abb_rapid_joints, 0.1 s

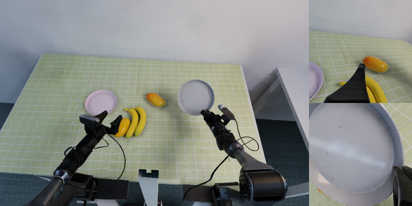R joints 6 76 -25 -9 -19 55, 353 -250 143, 86 12 -50, -25 -75 -61, 3. L joints -9 45 -11 39 -28 -49, 262 197 221, 90 -41 -16, -36 -89 27, 76. Camera -120 0 952, 53 2 -85, 6 -100 2
T_ROB_R: MoveAbsJ [6.2,75.6,-25.0,-8.5,-19.3,54.8], vmax, fine, tool0;
T_ROB_R: g_MoveTo 3.1;
T_ROB_L: MoveAbsJ [-9.2,45.5,-10.9,38.7,-27.9,-49.2], vmax, fine, tool0;
T_ROB_L: g_MoveTo 75.9;

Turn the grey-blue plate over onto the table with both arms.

T_ROB_R: MoveAbsJ [7.7,76.2,-24.4,-16.8,-28.2,63.3], vmax, fine, tool0;
T_ROB_R: g_MoveTo 0.0;
T_ROB_L: MoveAbsJ [-10.3,51.2,-13.6,44.2,-34.9,-56.0], vmax, fine, tool0;
T_ROB_L: g_MoveTo 67.7;
